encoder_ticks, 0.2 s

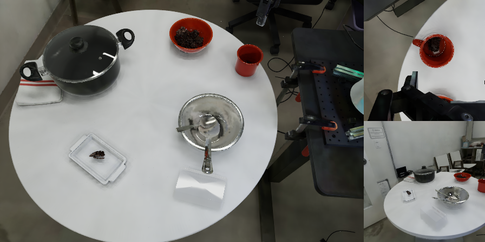R joints -22 -12 -8 -159 -4 147 5, 333 -187 254, -1 0 -100, 51 86 0, 88. Camera 539 467 814, 3 -46 -89, -100 -7 1
1793,1910,1960,243,1998,3723,2100,88

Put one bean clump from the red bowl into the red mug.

done
